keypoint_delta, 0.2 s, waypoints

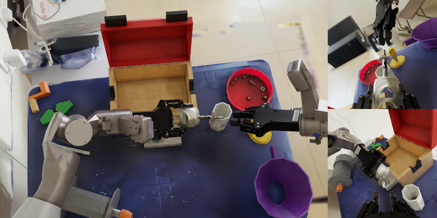R 166 807 289, -89 42 19, 38 45 80, 21. L 56 854 309, 96 25 16, 3 44 -90, 48. Camera 988, 0 93 36, 100 0 0

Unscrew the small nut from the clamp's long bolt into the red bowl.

R500500500502503503499499496 L501498500500491517501509483
